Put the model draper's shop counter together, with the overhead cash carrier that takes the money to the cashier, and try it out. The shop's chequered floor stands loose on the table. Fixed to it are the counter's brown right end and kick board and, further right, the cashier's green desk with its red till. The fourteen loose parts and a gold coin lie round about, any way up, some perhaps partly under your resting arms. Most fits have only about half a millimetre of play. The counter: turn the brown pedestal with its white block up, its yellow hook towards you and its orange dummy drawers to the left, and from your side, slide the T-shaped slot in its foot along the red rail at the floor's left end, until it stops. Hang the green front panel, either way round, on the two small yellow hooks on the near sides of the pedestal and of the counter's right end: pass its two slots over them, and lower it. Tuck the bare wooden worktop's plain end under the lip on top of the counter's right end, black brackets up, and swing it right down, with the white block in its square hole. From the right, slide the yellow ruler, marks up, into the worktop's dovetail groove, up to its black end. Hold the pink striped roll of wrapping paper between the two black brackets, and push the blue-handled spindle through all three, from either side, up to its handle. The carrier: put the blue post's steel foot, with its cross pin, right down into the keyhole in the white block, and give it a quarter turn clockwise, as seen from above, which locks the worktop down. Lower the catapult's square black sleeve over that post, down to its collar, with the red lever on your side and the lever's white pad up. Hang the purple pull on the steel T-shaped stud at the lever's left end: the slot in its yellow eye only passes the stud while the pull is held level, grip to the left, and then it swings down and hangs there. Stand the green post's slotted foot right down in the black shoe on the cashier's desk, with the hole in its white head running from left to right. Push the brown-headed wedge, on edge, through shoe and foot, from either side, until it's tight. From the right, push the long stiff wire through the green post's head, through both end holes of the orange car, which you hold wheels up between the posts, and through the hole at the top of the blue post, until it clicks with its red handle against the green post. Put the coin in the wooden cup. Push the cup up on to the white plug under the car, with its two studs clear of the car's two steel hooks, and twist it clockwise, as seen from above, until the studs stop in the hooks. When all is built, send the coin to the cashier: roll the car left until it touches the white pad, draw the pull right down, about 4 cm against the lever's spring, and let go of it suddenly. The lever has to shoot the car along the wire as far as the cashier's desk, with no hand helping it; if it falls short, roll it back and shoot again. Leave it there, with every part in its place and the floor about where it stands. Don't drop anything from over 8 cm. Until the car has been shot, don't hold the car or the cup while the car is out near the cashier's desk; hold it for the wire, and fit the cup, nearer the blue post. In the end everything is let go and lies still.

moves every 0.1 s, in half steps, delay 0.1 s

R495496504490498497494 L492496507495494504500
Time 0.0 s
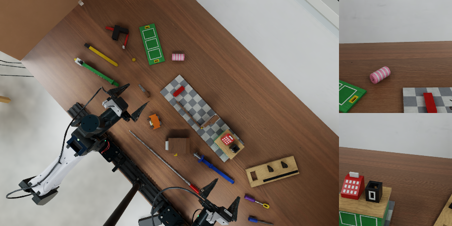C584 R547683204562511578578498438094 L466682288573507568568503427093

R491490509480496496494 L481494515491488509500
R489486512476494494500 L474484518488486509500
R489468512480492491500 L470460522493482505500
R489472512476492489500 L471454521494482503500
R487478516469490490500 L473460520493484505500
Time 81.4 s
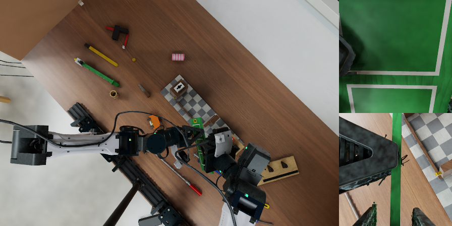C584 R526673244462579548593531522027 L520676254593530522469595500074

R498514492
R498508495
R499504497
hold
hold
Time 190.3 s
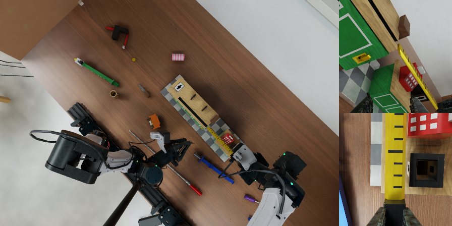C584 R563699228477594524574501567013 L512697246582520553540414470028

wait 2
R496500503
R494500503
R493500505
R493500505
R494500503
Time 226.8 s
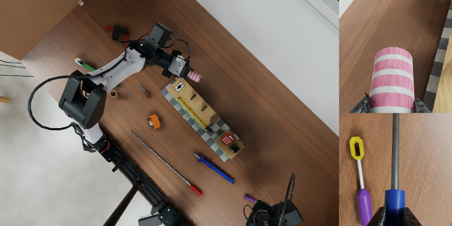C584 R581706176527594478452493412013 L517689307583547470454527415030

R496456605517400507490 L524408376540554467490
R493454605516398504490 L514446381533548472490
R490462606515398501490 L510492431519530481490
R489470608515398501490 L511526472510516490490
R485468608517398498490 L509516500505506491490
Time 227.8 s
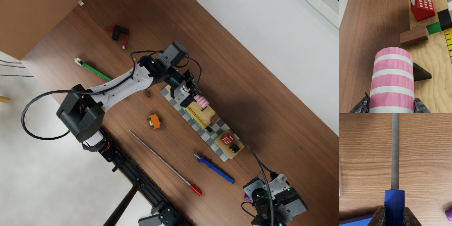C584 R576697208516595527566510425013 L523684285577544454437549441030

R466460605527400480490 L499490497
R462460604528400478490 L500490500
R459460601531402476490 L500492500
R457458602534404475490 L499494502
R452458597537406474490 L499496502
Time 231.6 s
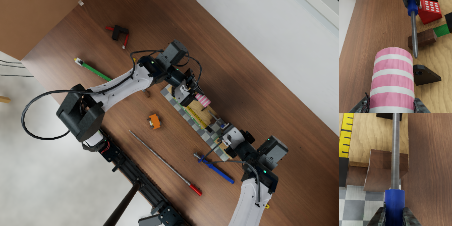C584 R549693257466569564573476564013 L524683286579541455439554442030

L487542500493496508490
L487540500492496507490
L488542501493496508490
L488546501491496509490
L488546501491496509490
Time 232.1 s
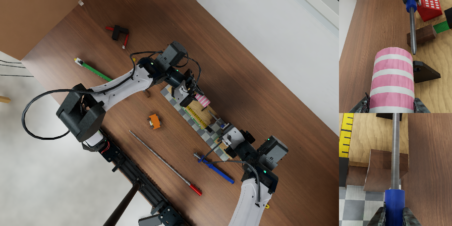C584 R549693257466569564573476564013 L524684286580541455440555442030

L488550498491498509490
L488554493492498511490
L489554492492498511490
L489550494493498510490
L489546494493498510490
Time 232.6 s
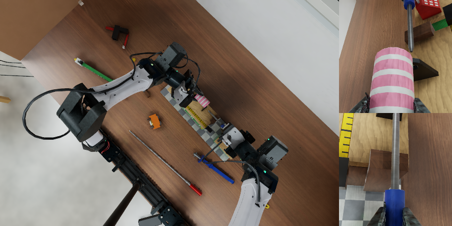C584 R549693257466569564573476564013 L524686286580540456440556442030

L489546494492498511490
L489548494492498511490
L489546494492498511490
L490544497492498511490
L500500500500500500490
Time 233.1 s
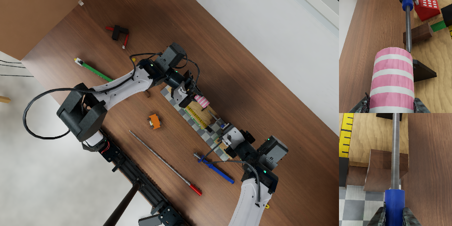C584 R549693257466569564573476564013 L524686286580539455440556442030

hold
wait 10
L499484511501498498490
L497468519503496499490
L496470512502496501490
L499472506502498501490
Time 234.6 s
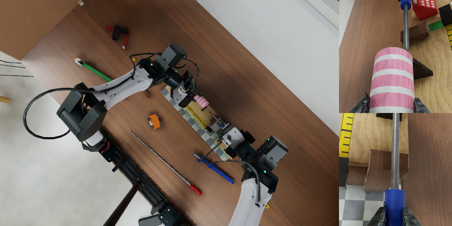C584 R549693257466569564573476564013 L523687286579541454439552441030

L502470501502500501490
L501472498501500503490
L503472499
L506470501
L507468504506500494490
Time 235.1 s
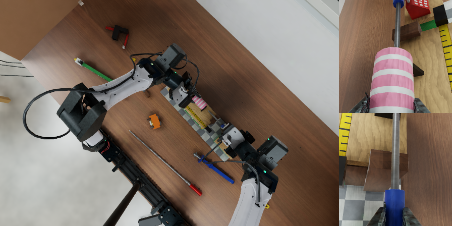C584 R549693257466569564573476564013 L522688285577543453437547439030

L506468506506500494490
L506468506506500494490
L508468507506500494490
L506468506506500494490
L507470504504500493490
L504474502504502493490
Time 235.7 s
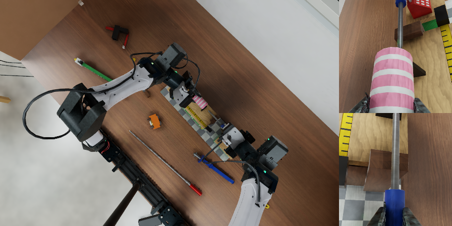C584 R549693257466569564573476564013 L522687285577544454437548439030

L503480499
L501490498
L498500495
L498502495
L498502495
L497502496
L497502496
L500502496
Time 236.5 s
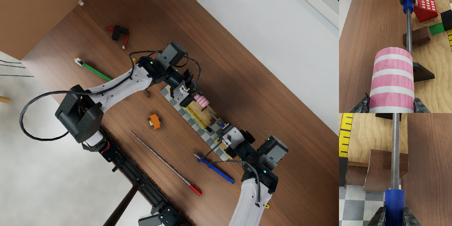C584 R549693257466569564573476564013 L523684286578543455438551440030

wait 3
L500504500
hold
L500504500
L500504500
hold
hold
L498510499498498504490
L496516498
L495522497495500504490
L495526497494500506490
L494532494494500506490
L492536493493500508490
L492542493491500509490
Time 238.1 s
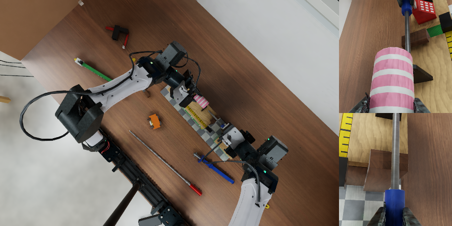C584 R549693257466569564573476564013 L522684285578543454437550440030

L494540494492500507490
L492542493492500507490
L494538494493500508490
L496536495494500506490
L496536495495500504490
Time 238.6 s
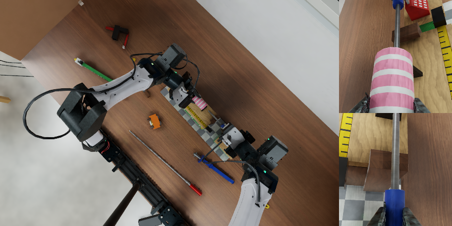C584 R549693257466569564573476564013 L522688284577543453436547439030

L496538495495500504490
L496538495494500506490
L496538495495500504490
L496540495
L496536495
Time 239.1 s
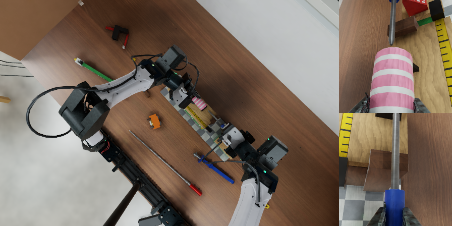C584 R549693257466569564573476564013 L522691285577543453436547439030

L496534495497500505490
L498522499499500502490
L500514500500500500490
L501508503501500498490
L502504501
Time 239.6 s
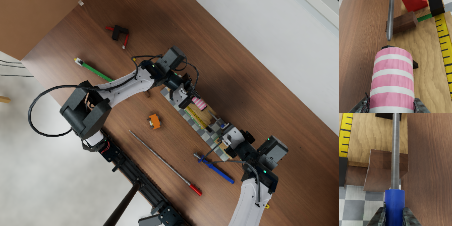C584 R549693257466569564573476564013 L522692285577543453437549440030

L504500502503500499490
L504498502
L503498504
L503498504
L503498504
L503498504
L503498504
L503498504
L503498504
L503498504
L503498504
L503498504
L503498504
L503500504
L503500504
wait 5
L501502503501498498490
L504502502
hold
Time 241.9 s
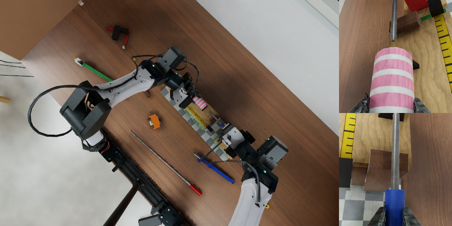C584 R549693257466569564573476564013 L522691285578543454437550440030

hold
hold
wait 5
L502504501501496498490
hold
hold
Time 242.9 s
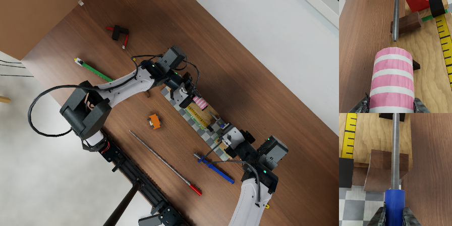C584 R549693257466569564573476564013 L523691286578542454438550439030

L499504497
L498504499
L498504499
L498504499
L498504499
L498504499
L499504497
R498500504503494499490 L498504499
R494498511504490500490 L498504499
R493498512505488503490 L499504497
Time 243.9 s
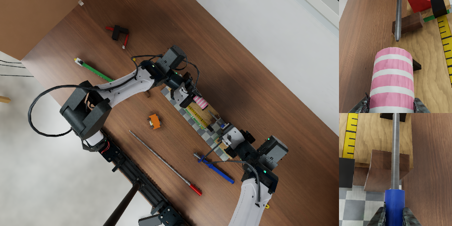C584 R550692258467569564572474565013 L523691286579542455438549439030

R493502512501494503490 L498504499
R494506511498502504490 L498504499
R493504510 L499504497
R493504508 L498504499
R496504503 L498504499
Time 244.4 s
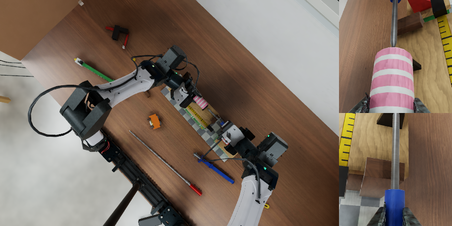C584 R549692260465568564571474566013 L523691286579542455438549439030

R499506502 L498504499
R500506500 L499504497
R500506500 L499504497
R500506500 L498504499
R500506500 L496504498
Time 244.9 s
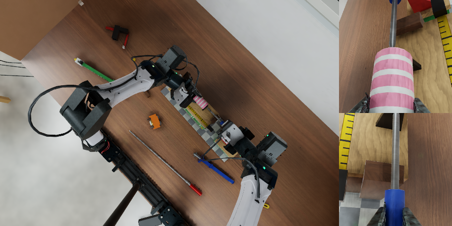C584 R549692260465568564571475565013 L523691286579542455438549439030

R500504500 L499504497
R498504499 L498504499
R498504499 L498504499
R500504500 L498504499
R501504498 L498504499
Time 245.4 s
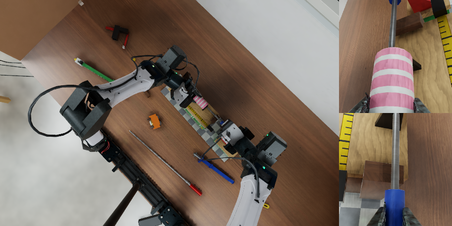C584 R549693260465569564572475565013 L523691286579542455438549439030

R501504498 L498504499
L499504497
L499504497
R497502501 L496504498
R495502504 L498504499
R493502505 L498504499
R492502507 L499504497
R494502503 L499504497
R495502502 L498504499
L498504499
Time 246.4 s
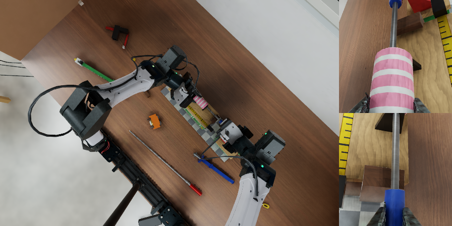C584 R548693261465569564572475565013 L523691286579542455438549439030

L498504499
L499504497
L499504497
L498504499
L498504499
R495500502 L499504497
R493500505501498503490 L499504497
R489500508 L499504497
R490500510 L498504499
R486500513 L497504496
R483500518499500502490 L497504496
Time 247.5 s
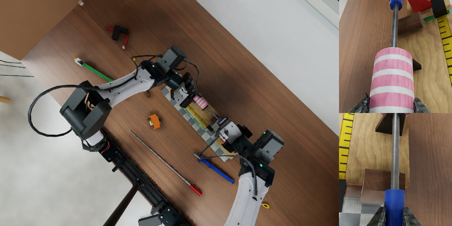C584 R547693262465569564572476565013 L523691286579542455439549438030

R483500518 L496504498
R479498523 L497504496
R500500500500500500490 L497504496
R500500500 L497504496
R505498496 L497504496
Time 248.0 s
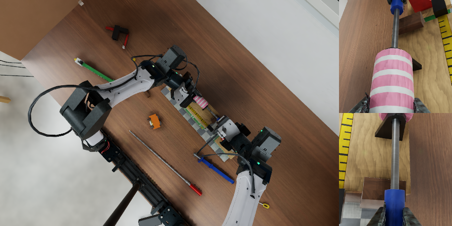C584 R546693263466569564572476565013 L523691286579542455439550438030

R505498496 L497504496
R504498497 L497504496
R501500498 L497504496
R500500500 L497504496
L497504496
L497504496
L497504496
L497504496
L497504496
L497504496
L497504496
L497504496
L497504496
R497502505 L497504496
R494502511498500499490 L497504496
R494502515496500498490 L497504496
R494502515 L497504496
R494502520 L497504496
R493500521 L497504496
R489500524 L497504496
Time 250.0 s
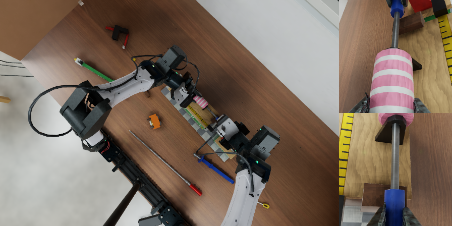C584 R545694264465569563573477565013 L523691286579542455439550438030

R489500524 L497504496
R492498523 L497504496
R488498526 L497504496
R488498527 L497504496
R485498528 L497504496
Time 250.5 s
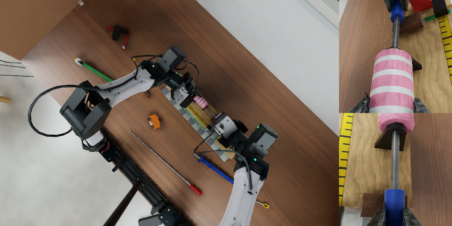C584 R544694266465570563573478565013 L523691286579542455439549438030

R481498531 L497504496
R483498532 L496504495
R500500500500500500490 L497504496
R500500500 L497504496
L497504496
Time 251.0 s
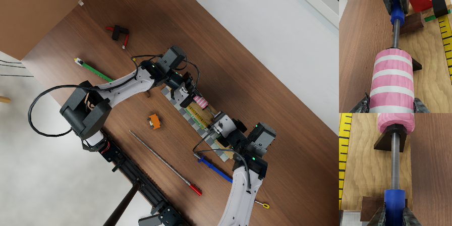C584 R543694266466570562573477565013 L523691286579542455439549438030

L496504495
L496504495
R500500500 L497504496
L496504495
L496504495
L497504496
L497504496
L497504496
L497504496
L496504495
L497504496
L497504496
L497504496
R500494500500500496490 L497504496
R501488503499500493490 L497504496
R501482503499500488490 L496504495
R502476505501500485490 L496504495
R502470505501500482490 L497504496
R503468506502500480490 L497504496
R500474509500502484490 L497504496
R498478512500502487490 L496504495
R495484513499504490490 L497504496
R494488515499504490490 L497504496
